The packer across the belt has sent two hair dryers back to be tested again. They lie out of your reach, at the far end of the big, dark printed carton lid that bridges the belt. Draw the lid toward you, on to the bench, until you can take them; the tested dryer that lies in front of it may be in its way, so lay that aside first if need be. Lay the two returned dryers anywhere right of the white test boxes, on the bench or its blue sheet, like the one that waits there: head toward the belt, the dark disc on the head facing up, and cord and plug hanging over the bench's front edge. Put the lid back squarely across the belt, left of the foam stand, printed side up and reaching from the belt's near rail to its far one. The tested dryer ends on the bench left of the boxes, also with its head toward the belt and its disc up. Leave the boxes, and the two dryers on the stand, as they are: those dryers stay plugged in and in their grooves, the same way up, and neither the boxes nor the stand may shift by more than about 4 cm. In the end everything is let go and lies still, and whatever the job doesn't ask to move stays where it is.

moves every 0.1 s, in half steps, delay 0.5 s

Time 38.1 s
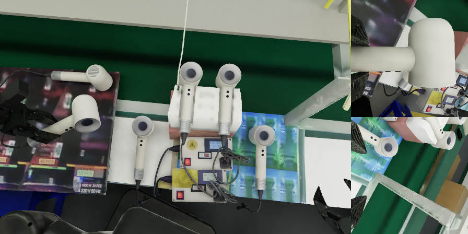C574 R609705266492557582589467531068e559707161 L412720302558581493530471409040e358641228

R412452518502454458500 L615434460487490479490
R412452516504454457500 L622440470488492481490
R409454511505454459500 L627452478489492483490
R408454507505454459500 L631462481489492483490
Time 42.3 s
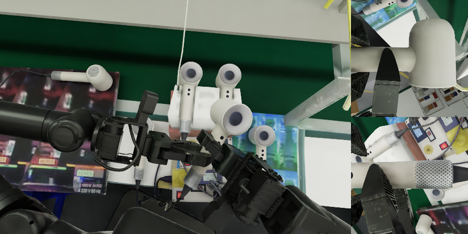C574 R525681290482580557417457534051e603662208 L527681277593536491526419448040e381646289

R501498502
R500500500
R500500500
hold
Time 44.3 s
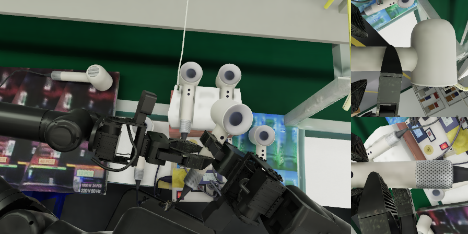C574 R525681290482580557417457534038e604661207 L525681277593536491526419448067e378645285

R602546495494498491490 L396544579532510520500
R624558493494498490490 L398552578531512522500
R634560491494498490490 L398552574531512522500
R638562489492498490490 L401550575531512522500
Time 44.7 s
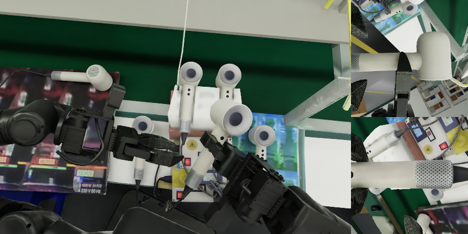C574 R526682290481580557416457533038e605660204 L505677279591539488526421444067e365642267

R636560490492500490490 L400552573529512523500
R634560489494498490490e499496466 L403554574531514522500
R632560490494498491490e497504477 L405556573531514522500
R629562488493498492490 L408560572528514521493
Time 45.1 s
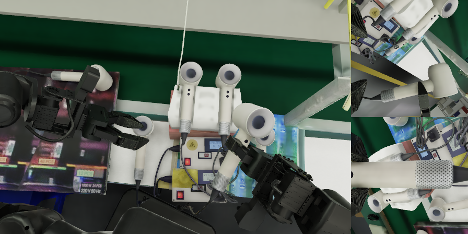C574 R545691289483582555412462529038e608655190 L482688294583555489530440426067e362642259

R627560489493498492490 L409564569526512522493
R625558490493496492490 L411570568526512522495
R622560492493496492490 L412572570527514524500
R614564495494496491490 L413576572525514524500e503508507
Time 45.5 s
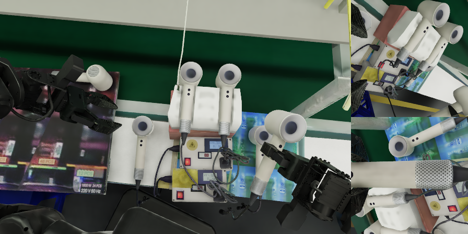C574 R575705287488585551408471526038e609652180 L459701311570572497529468410067e361642256

R611566496496494491490 L417574573524514523500e503510514
R604576495494494490490 L423574577526514522500
R598584492491494489490 L424576578526514522500
R584596494491492489490 L423580577524514523500
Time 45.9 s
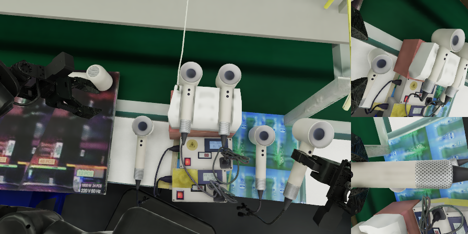C574 R598716284491588546405478524038e609653180 L443712326559581506523490403061e360642255

R578602496490492487490 L419580576525514524500
R564608493488490487490 L425574570524512521500
R557606496490490487490 L431568563521512520500
R539586501494494491490 L449550544515508516500
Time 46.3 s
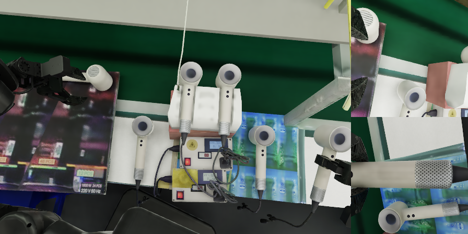C574 R625734283497591541403488519038e608657186 L424728345544587520510517402061e362643259

R523570504496498495490 L466536529508506510500
R515558509 L483518511504504505500
R508556510497500499490 L492508501
R503554512
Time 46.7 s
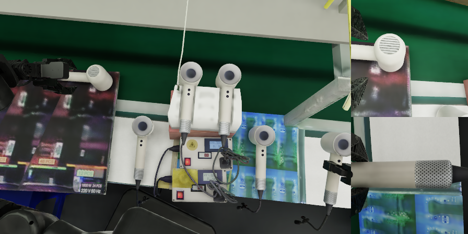C574 R639753282503593536401498513038e607662192 L411741360535588532498535406061e364645265

R499554513
R499546513
R500542511
R500524506499500498531
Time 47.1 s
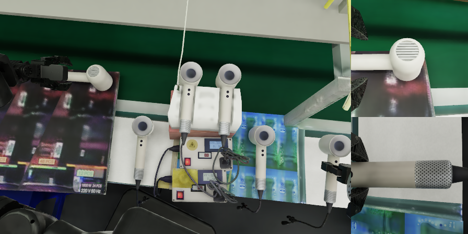C574 R644768283506594534401502511038e603668201 L405746365531588536493540409061e366646269

R499506503499500498531
R502500499500500500528
R505502496498500501513
R505502496
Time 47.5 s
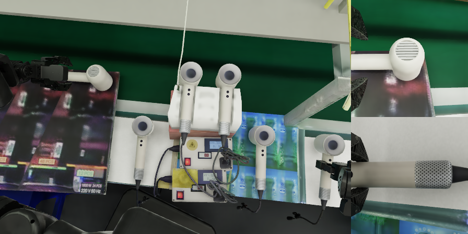C574 R644777286506594534401502511038e600671207 L405747365531588536492540409061e366646269

hold
hold
hold
R499486492
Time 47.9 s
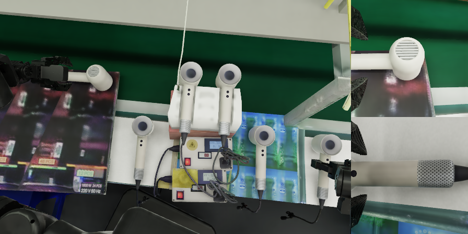C574 R644778286506594534401502511067e598673209 L405747365531588536492540409061e366646269

R499470487
R502440478
R502418467
R505408465
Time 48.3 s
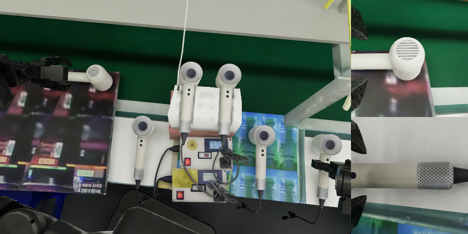C574 R644778286506594534401503511067e599672209 L405747365531588536492540409061e366646269

R506410467e524464436
R505432476e513476453
R503456481
R501482487
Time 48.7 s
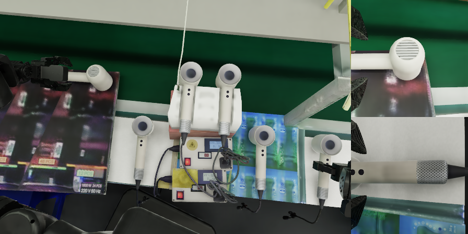C574 R642771283505594533401502511067e602669203 L405747365531588536492540409061e366646269

R503494497
hold
hold
hold
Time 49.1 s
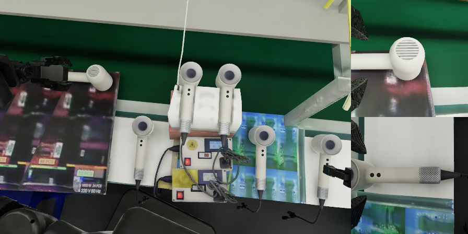C574 R643755278506594533401502510067e606662192 L405747365531588536492540409061e366646269

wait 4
L504520505
L508538510503498501500
L516562513503498501500
L520578518503496501500
L520578518
L520570518
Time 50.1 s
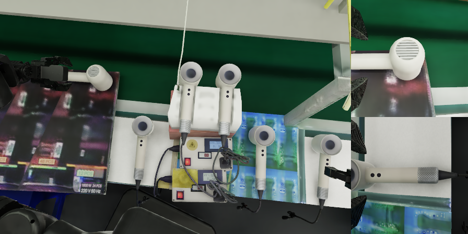C574 R643754277506594533401503511067e607661191 L405748366530588537493541409061e367646271

L515554520
L513546516
L506526509498500501460
L503510501498502501460
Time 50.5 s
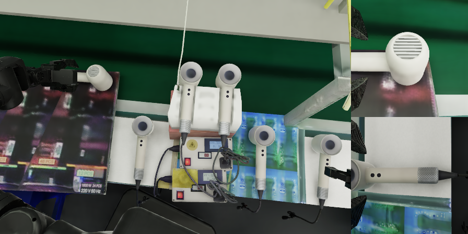C574 R643754277506594533401503511067e607661191 L409761369529587540495543410061e372649278

L503500501500500500460
L504500500500500500462
L504500500500500500462
L504500500500500500462
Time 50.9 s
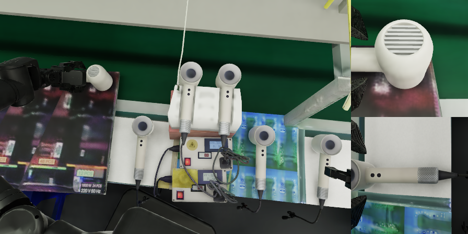C574 R643754277506594533401503511067e607661191 L411769373529587540495543410057e378653285

hold
hold
hold
hold
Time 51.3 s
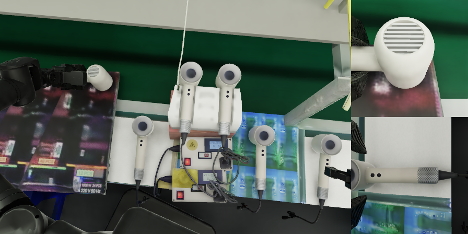C574 R643754277506594533401503511067e607661191 L411770373528587539495542410039e379654286

L503480497
L502462495
L500428496
L495398504
L501388493503498490490
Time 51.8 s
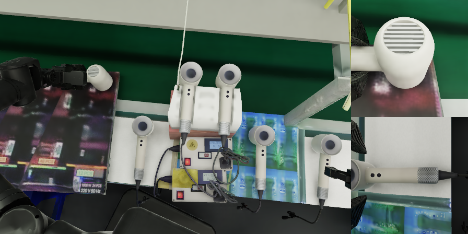C574 R643754277506594533401503511067e607661191 L411770373528587539495542410039e378653285

L507388480501496487490
L508398449495494478490
L516402427492492469490
L514412408488492464490
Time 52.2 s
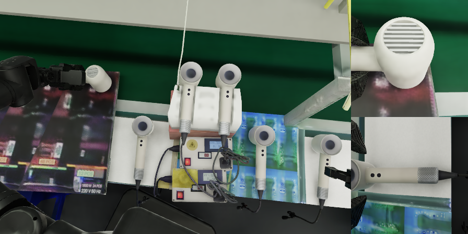C574 R643754277506594533401503511067e607661191 L411762369527589537493540409039e374650280

L515418403487490462490
L513422400486490460490
L514424397486490460490
R484488498502496506500 L514426397484490461490
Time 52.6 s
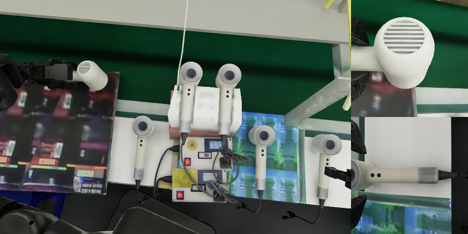C574 R643754277506594533401503511067e607661191 L413742360537586534500536407039e365645265

R467474498504492509500 L516426396484490461490e501508385
R443450497507482517500 L514426395487490462490e510510381
R421432497508476525500 L514426397486490460490
R412418497511472528500 L520428395483490459490
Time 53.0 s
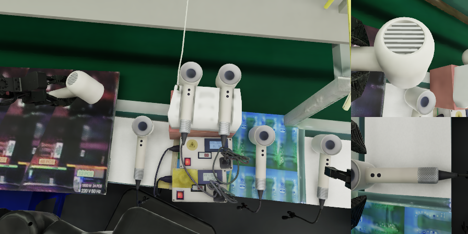C574 R643754277506594533401503511067e607661190 L417727338558577526514522404039e358643244

R402414497512470530500 L524432393482490460490
R396420493510470530500 L538434396482490460490
R390424495510468530500 L551436402481488458490
R387430492512468530500 L574444412480490456490e546500417
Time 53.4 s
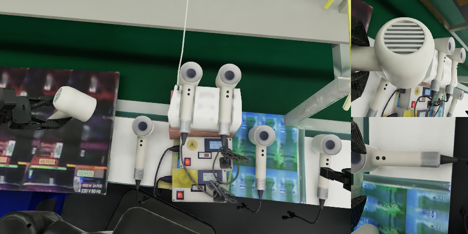C574 R630745277489592537401489498067e608657186 L421710312579558521525502403039e360643219

R384436491512470530500 L591452422480490456490e546506427
R383442487510470530500 L610460442483490457490
R378444487511468532500 L618468456483490459490
R376448488511470532500 L627476472485494463490
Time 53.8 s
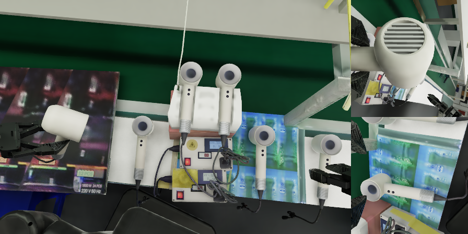C574 R610730276463585538407469478067e609652181 L428698294590538520529483406039e365641201

R374450487510470530500 L632482485486494465490
R371452486508468531500 L634484491488496466490
R369450486509468533500 L635484493488496466490
R370450488511468532500 L636484494488496466490
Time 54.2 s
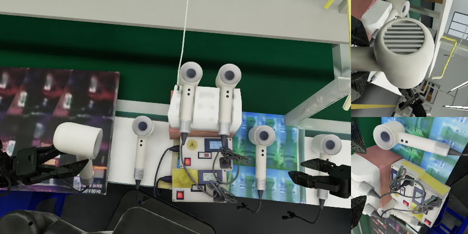C574 R585716275436569533425452455067e609651178 L448690279596514524527462412039e373643189

R371452486511468532500e490546534 L637482496488496466490e538624525
R378454487510470530500e488550539 L624480497489496468490e550616523
R384460487508472529500 L613482495491496471490
R416470491506480521500 L580484500494496479490
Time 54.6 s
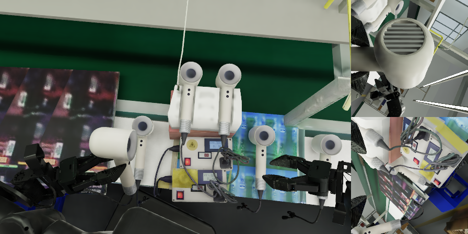C574 R556704272414547519453441435067e609654181 L477689277595493529521446419039e376659189

R443478493506486515500 L555484502495498483490
R474490495501494508500 L526490505499498492490e509526518
R490498496 L508492503e492510518
L500492500
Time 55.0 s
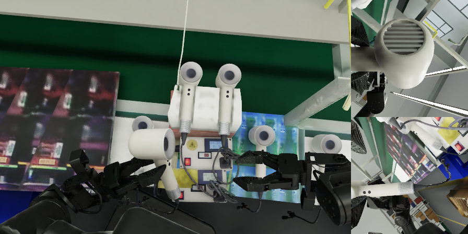C574 R535695270405529505477439424067e607660187 L500689276592480533514437424039e382678193

L498494501
L499494503
L499494503
L499496503
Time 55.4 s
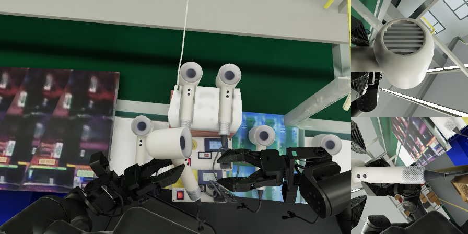C574 R525691269402521498489439421067e606665192 L509688276590474535510433426039e390688194

L500496500
hold
hold
hold
